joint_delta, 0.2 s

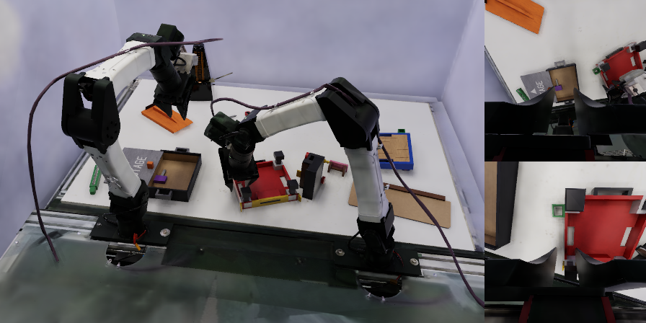R joints 69 110 75 -35 20 43, 181 58 40, 44 18 -88, 38 -93 0, 39. L joints -12 74 73 -59 2 -1, 277 243 199, 49 -12 -87, -20 -98 2, 40. Camera -714 -79 863, 77 11 -63, 14 -99 0

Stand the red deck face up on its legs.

R500498509499509503501
